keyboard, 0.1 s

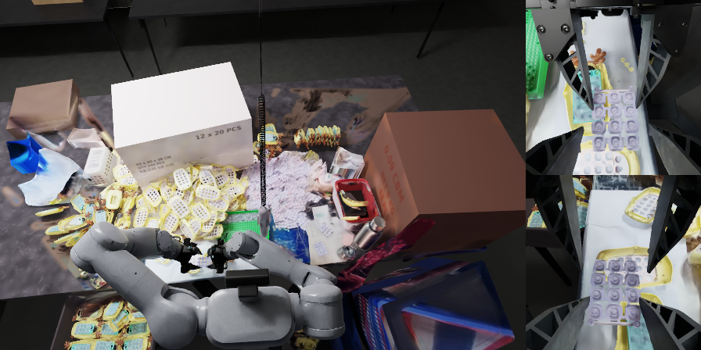R -234 1325 390, -67 74 -4, -6 1 100, 43. L -273 1313 388, 50 87 1, 4 -1 -100, 56. Camera 1407, 0 85 53, 100 0 0

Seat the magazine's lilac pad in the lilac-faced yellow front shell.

R> x7 L> d1 f2 x1
